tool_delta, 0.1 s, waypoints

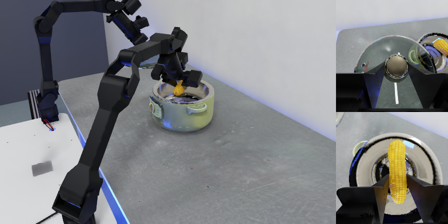R 47 427 938, 25 83 49, 89 -1 -45, 31. L -97 343 1153, 58 78 22, 35 -1 -93, 43. Camera 586, 0 50 87, 100 0 0

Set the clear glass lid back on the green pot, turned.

R484495520500496499469 L500500500501500500457
